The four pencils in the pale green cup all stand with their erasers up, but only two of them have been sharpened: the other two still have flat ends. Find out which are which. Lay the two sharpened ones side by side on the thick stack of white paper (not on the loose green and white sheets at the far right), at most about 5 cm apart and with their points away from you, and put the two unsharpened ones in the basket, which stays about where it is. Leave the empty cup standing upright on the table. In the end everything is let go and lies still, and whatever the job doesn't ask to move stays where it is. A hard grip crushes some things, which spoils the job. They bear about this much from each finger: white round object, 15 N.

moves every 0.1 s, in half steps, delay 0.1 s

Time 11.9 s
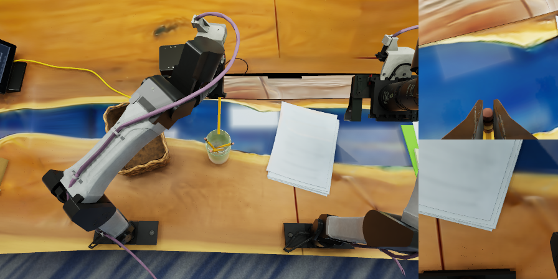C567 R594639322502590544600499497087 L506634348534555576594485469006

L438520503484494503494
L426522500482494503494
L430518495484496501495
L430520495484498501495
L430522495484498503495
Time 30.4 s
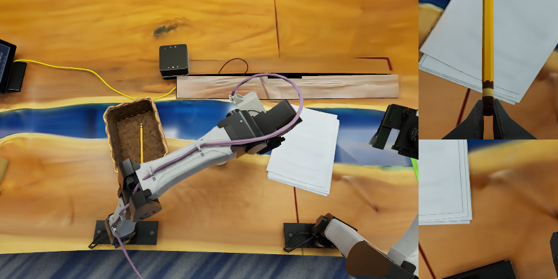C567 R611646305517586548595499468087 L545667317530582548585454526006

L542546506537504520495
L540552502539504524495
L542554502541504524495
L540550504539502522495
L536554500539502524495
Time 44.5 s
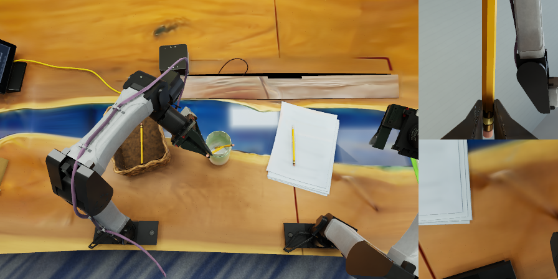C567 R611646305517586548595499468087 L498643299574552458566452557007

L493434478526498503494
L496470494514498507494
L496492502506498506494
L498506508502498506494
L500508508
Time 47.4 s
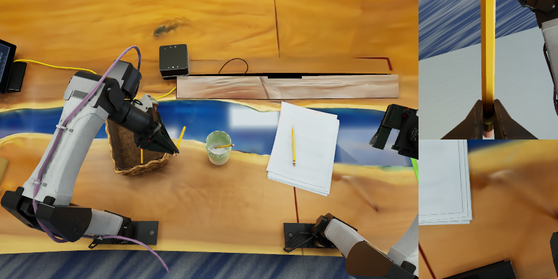C567 R611646305517586548595499468087 L475646303562577484573450547006

L421548516529500521494
L435534509525500517494
L437536509525502519494
L433544513527502519494
L423552518527502523494
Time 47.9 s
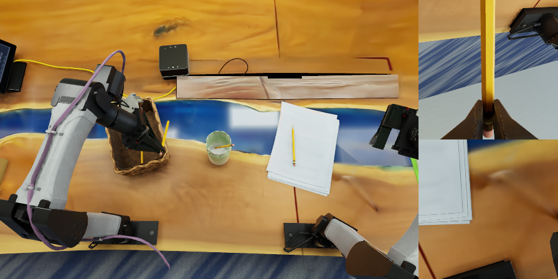C567 R611646305517586548595499468087 L463654308554584497577452543006

L439540509521502519494
L441544509521504519494
L439550513521504521494
L431558517523504523494
L445544509517504519494
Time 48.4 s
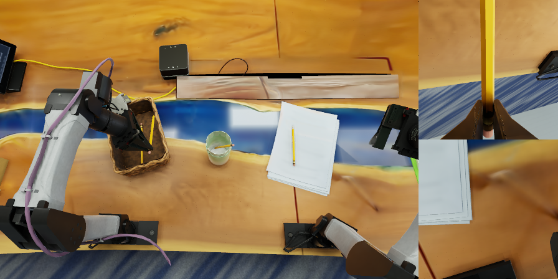C567 R611646305517586548595499468087 L452665313545589508581456538006

L450546508517506519494
L451554514519508519494
L447568517521508521494
L458552508515506519494
L462554504513508519494
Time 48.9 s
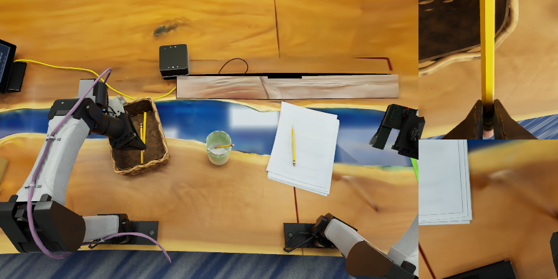C567 R611646305517586548595499468087 L444676317536592515586461532006

L466562508515508519494
L463576510515510521494
L470556503509508516494
L474556499509508516494
L476560501509508516494
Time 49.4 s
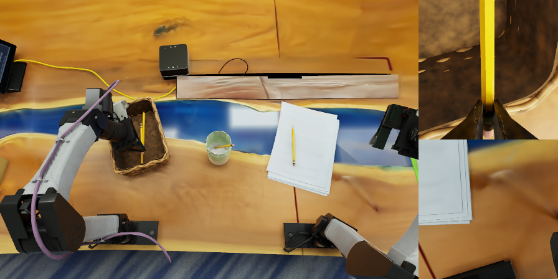C567 R611646305517586548595499468087 L440688321529593523591466524006

L478564493507508516494
L482556491505508514494
L486546491503506512494
L488538491501506512494
L490534492502506510494
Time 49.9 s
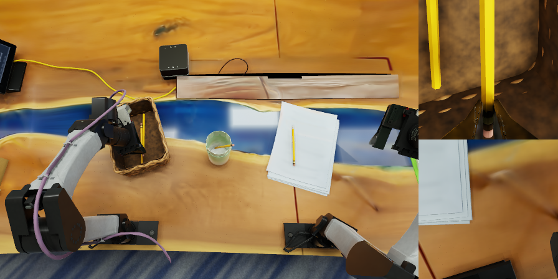C567 R611646305517586548595499468087 L438697321524593527593470521006

L492532490502506510494
L495530488502506508494
L497530488502506508494
L496528490502506508494
L498524490502506508494
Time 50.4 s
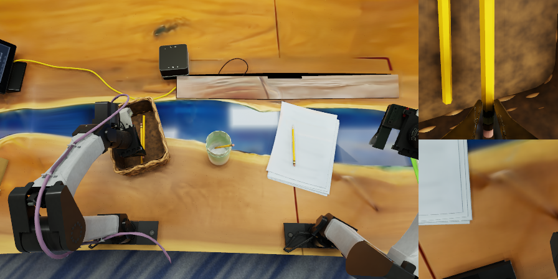C567 R611646305517586548595499468087 L437702321522593528594472519006

L498520490500506508494
L498516490500506506494
L498512492500504504514
L498512492500504504513
L498510492500504504510
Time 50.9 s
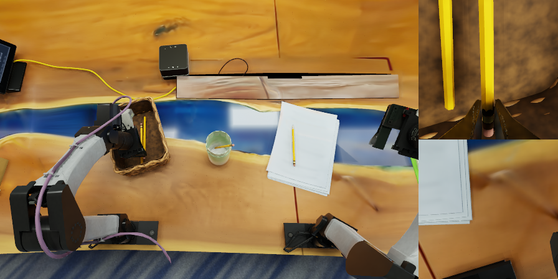C567 R611646305517586548595499468087 L437703321521594529595473518018

L498510492500504504500
L498508492
L498504496
hold
hold
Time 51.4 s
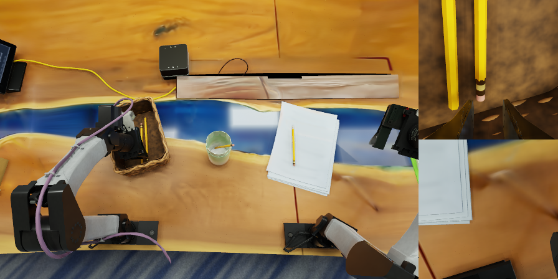C567 R611646305517586548595499468087 L437705320520594527595475517018

hold
hold
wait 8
R484504503496500506493 L500486504506500500500
R468508506491500512493 L498476508512500501500
R441512511485500519488 L498464510516500501500
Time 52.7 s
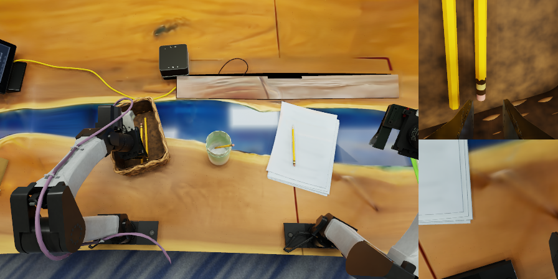C567 R609647305515588546595500468082 L437703320519593530595475516018

R425512518483502525491 L497460512518500501500
R441504517487504519494 L498472508512500501500
R441504519487508519491 L494472508
R431504519485506523491 L488470509496500500500
R429506519485506523495 L485462515
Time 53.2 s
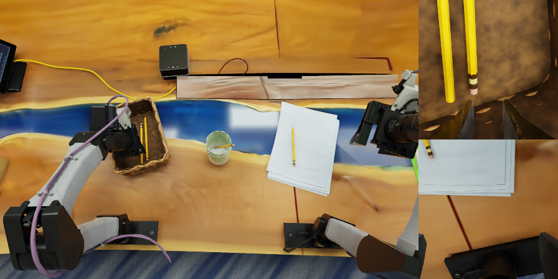C567 R595650307501594534595510469068 L436697320519592535596474514018

R423506520483506525491 L480452533500502500500
R415504520483506527491 L474456531496502500500
R417502520483506527494 L477464529494502498500
R413504520481508529491 L476462531494502498500
R409502522481508529491 L477460529494502496500
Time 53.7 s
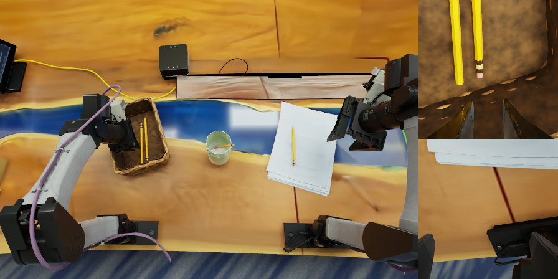C567 R580652310488597520592519466057 L433689323518593532596476514018

R411502520481506527495 L477462529494502496500
R409502518481506529491 L479466529496502496500
R405502515479506529491 L479468529494502496500
R409500514479504529494 L481472525496500496500
R407500513477504529491 L485482523
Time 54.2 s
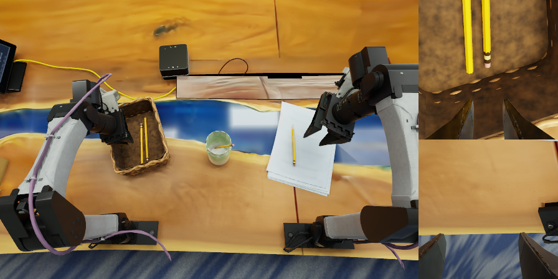C567 R564654314473596507588528462046 L429682327519594528596477513018

R405500515474504531492 L491490516
R409498512477504529495 L493496512
R407498511475504529493 L496496510496498494500
R403496511473504529493 L495496512498498494500
R413496510475504527500 L495496512
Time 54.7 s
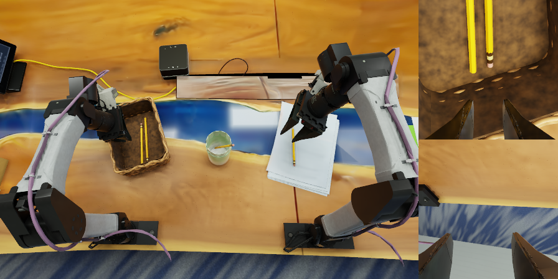C567 R548656317458591493583535456034 L428681327519594527596477513018

R412500506471504529500 L498498510
R408500507470502531500 L500498506
R418500506475502527500
R420504504473502527500
R428504504475502525500
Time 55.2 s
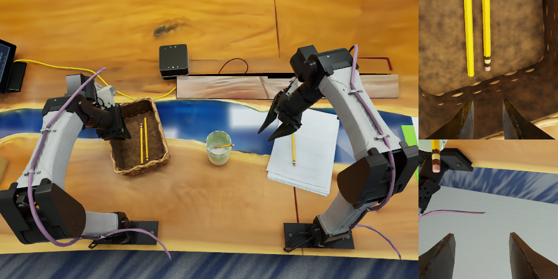C567 R533659318446581478577537448034 L428681329521594528596475514018

R430506507477500525500
R444502505483500521500
R452500504487500519500
R458502502489500515500
R462506500487500513500
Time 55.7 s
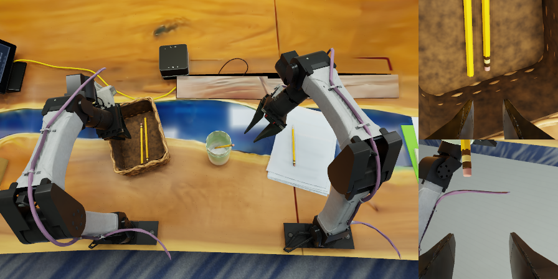C567 R525661319438573470573539444034 L428681329521594528596475514018

R466510498485500511500
R470512499485500511500
R472514497487498511500
R472514495485498511500
R474514493486498509500
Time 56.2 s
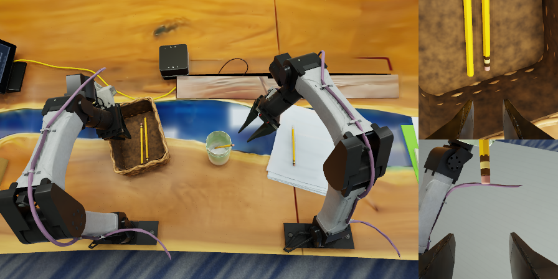C567 R521662319435568467571540442034 L428681329521594528596475514018

R478514493488498507500
R484512493490498506500
R488510493492500504500
R488510493492500504500
R488510493492500502500
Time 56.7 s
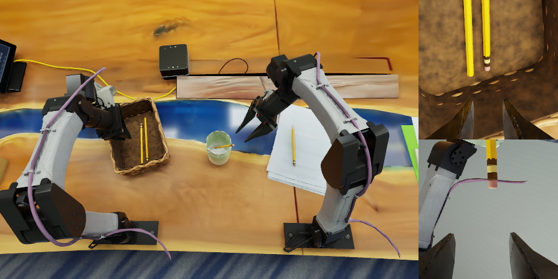C567 R520663319433566465570540442034 L428681329521594528596475514018

R490508494492498504500
R492508494494498502500
R496508496
R498502498
hold
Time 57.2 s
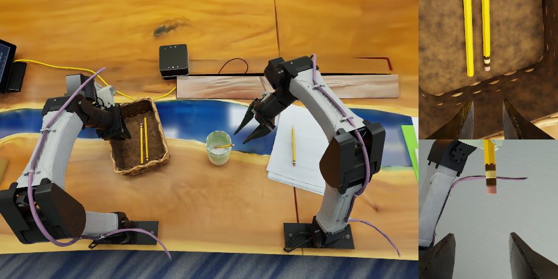C567 R518664318433564463570539441034 L428681329521594528596475514018

hold
hold
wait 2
R488516495502498504500
R478534491502498506500
R473544483500498506500
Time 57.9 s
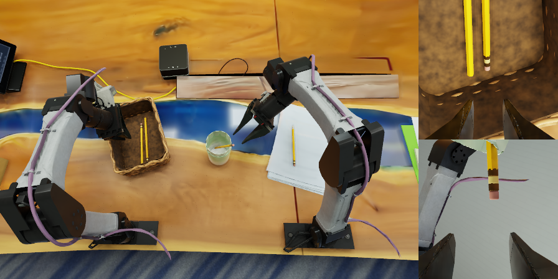C567 R517667319432564463570542442034 L428681329521594528596475514018

R475540479496500506500
R481526483496502504500
R485516485
R490504492498504502493
R496496494498504500493
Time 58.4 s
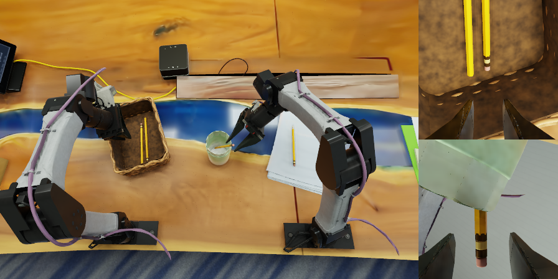C567 R512675316431562462570543443032 L428681329521594528596475514018

R500492496498504500489
R500490498500504500492
R500492498500502502489
R500492496500502502492
R500490496502502502481
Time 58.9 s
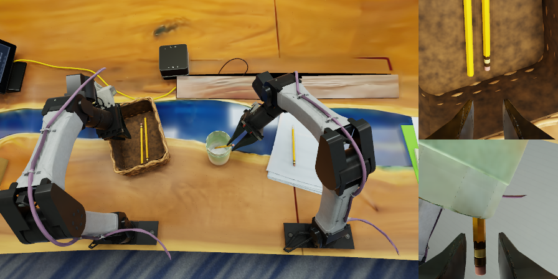C567 R512675315431561461570542442016 L428681329521594528596475514018

R500490498502502500484
R502488500504500500495
R502490500504500500495
R502494500502500500495
R504484498
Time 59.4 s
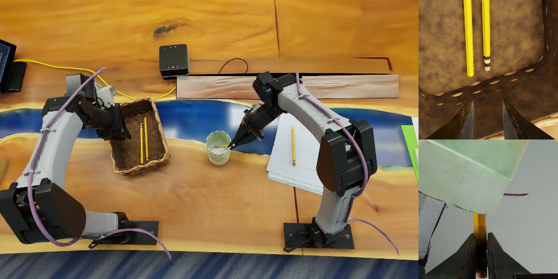C567 R512674315430561462569543441006 L428681329521594528596475514018

R506476496
R510456494
R514438495
R518412499508500502495
R522398499512498503495
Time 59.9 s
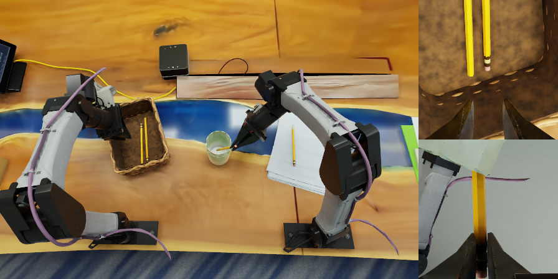C567 R514666311431560459570538439006 L428681329521594528596475514018

R523394485526498503495
R523400473540498504495
R520412461546500502495
R516426459546500500495
R508452464536502496495
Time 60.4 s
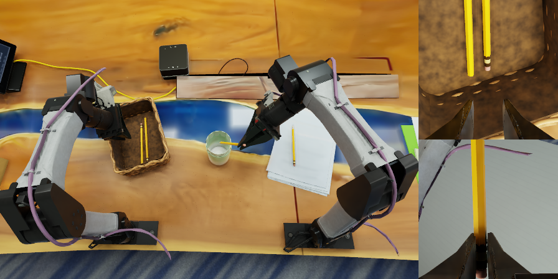C567 R518644304429565474568554451006 L428681329521594528596475514018

R503478472526502493495
R500504490512502491495
R502514502502504492495
R500518510498502494495
R500516508498502494495
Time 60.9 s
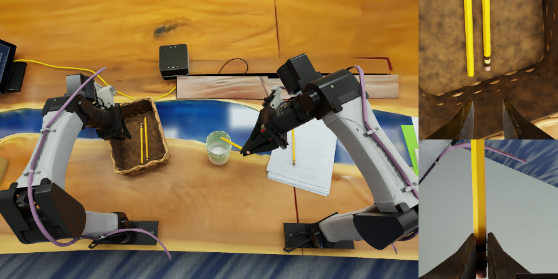C567 R518639299429569482568559458006 L428681329521594528596475514018

R500514508
R500514508
R500512508
R498510506
R498508504
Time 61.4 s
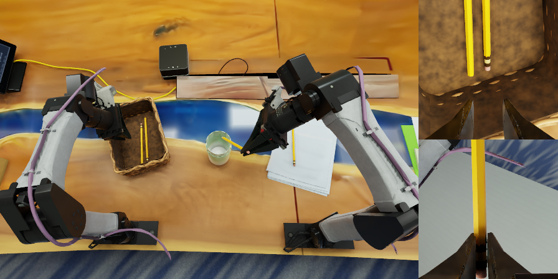C567 R518640300430570483569559458006 L428681329521594528596475514018

R498508504
R498508504
R498506504
hold
hold
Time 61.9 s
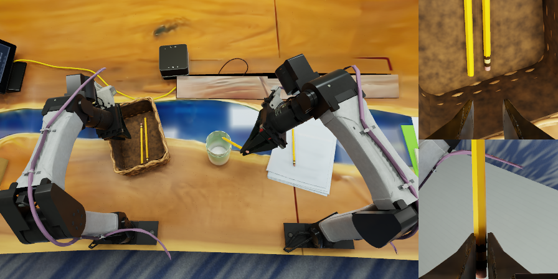C567 R518641300431570482570558457006 L428681329521594528596475514018

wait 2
R512500501506500498495
R524500501514502495495
R546504502527502489495
R566502503537502486495
R584510506547502482495
R590522508549500478495
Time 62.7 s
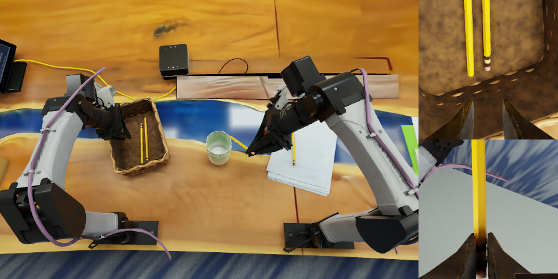C567 R525644300436576492573557462006 L428681329521594528596475514018

R570522507539498480495
R568532509535498480495
R572542512535498478495
R570542509533498478495
R570542509533498476495
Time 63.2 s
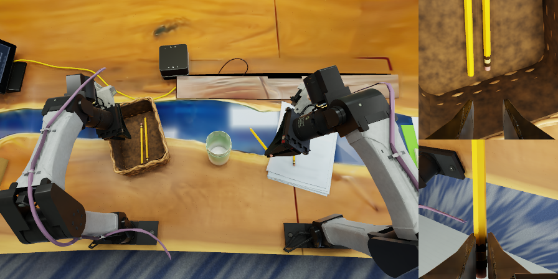C567 R537652302446584508580554473006 L428681329521594528596475514018

R572548510533496474495
R572552510531498474495
R572554510531498474495
R574556510531498472495
R574558510529498471495
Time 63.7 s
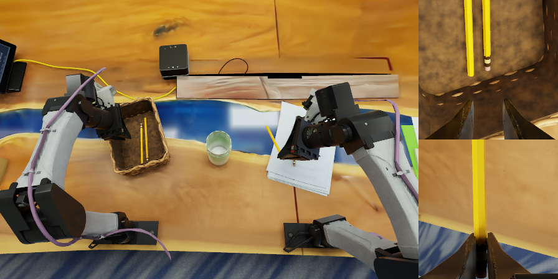C567 R548665304458588523587547482006 L428681329521594528596475514018

R574560510528498469495
R572562510528498469495
R572562510528498469495
R572562510528498469495
R572562508526498467495
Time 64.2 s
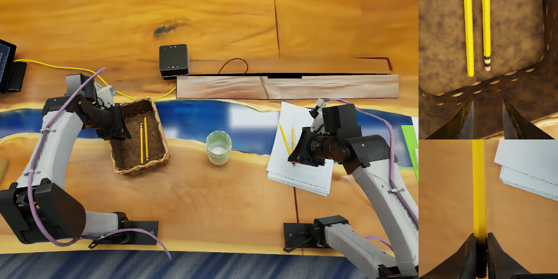C567 R560679307471588538593535489006 L428681329521594528596475514018

R570562507524498467495
R568564505524498467495
R566566505524500467495
R562564505524500467495
R556558503520500469495
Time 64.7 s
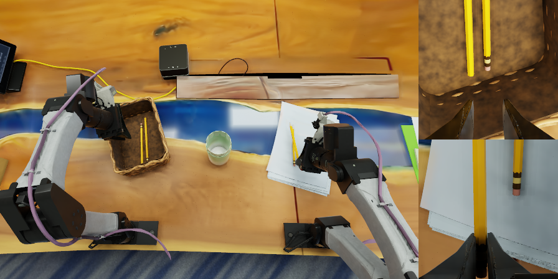C567 R569695309485584553598521494006 L428681329521594528596475514018

R550548500517500471495
R544538500515500475495
R538528502513502479495
R534522502511502483495
R526510503509502486495
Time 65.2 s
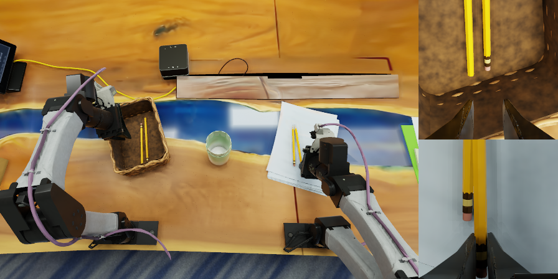C567 R575705309495580560600509497006 L428681329521594528596475514018

R524506503509502488495
R520504505509502488495
R520508503509502488495
R520510501509502488495
R520510501509502488495
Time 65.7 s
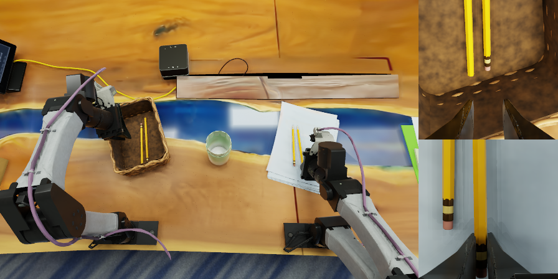C567 R577708309498578562600505496006 L428681329521594528596475514018

R518506501509502488495
R516500503506502490495
R512498503504500492495
R512498501502500494514
R510498500502500494514
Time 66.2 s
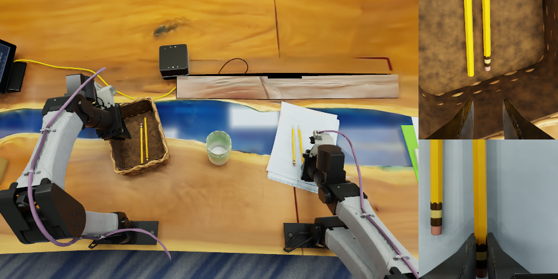C567 R578709309500576565600503496008 L428681329521594528596475514018

R510498500502500494511
R512498499502502494500
R510498498
R508498500
R506498502
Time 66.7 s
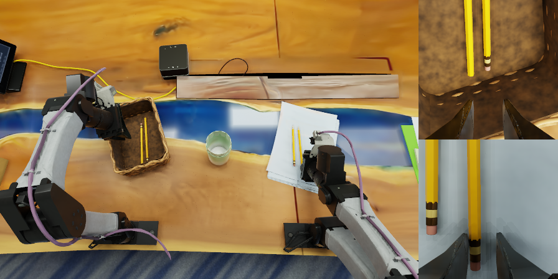C567 R579709309502576565600501496017 L428681329521594528596475514018

hold
hold
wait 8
R498486506506500500500
R497476512512500501500
R499452520524500503500
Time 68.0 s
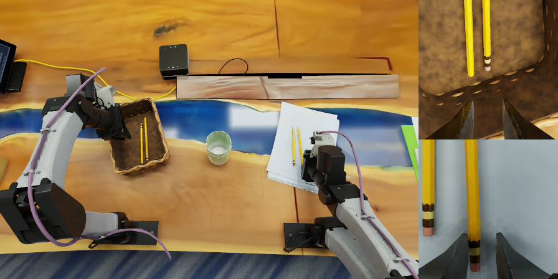C567 R579708310502574567600500496017 L428681329521594528596475514018

R499438524532500504500
R497422524540500504510
R497416520542500504510
R499416514540500504514
R500420508538500504510
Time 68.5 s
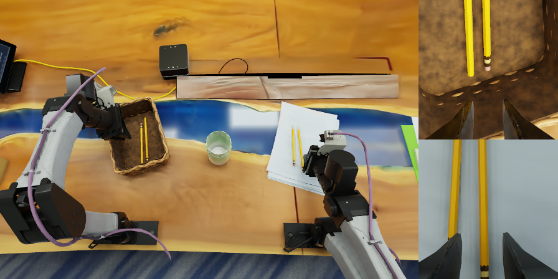C567 R579691315501551586600504497029 L428681329521594528596475514018

R500434504532500504511
R498444500526500503507
R498470500514500503500
R500490498
hold
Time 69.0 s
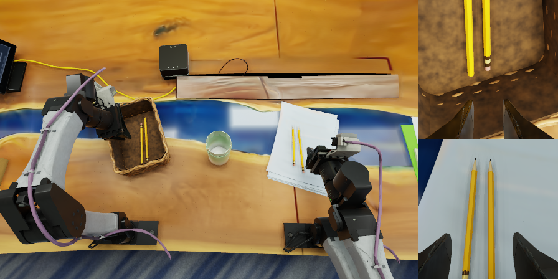C567 R578680316500534594600507498039 L428681329521594528596475514018

hold
hold
hold
hold
hold
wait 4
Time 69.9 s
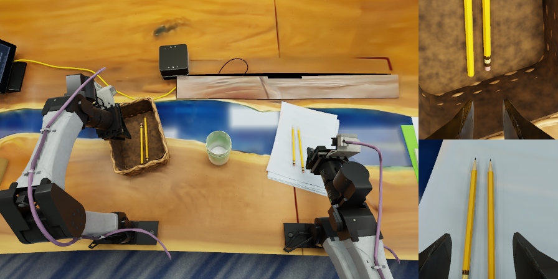C567 R578680316500534594600507498039 L428681329521594528596475514018

hold
hold
hold
hold
hold
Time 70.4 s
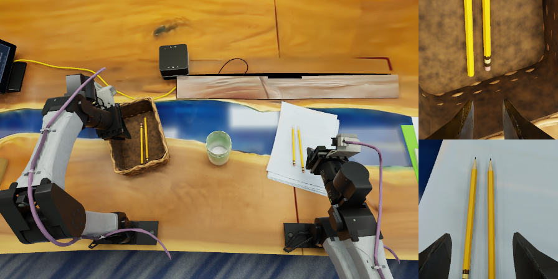C567 R578680316500534594600507498039 L428681329521594528596475514018

done
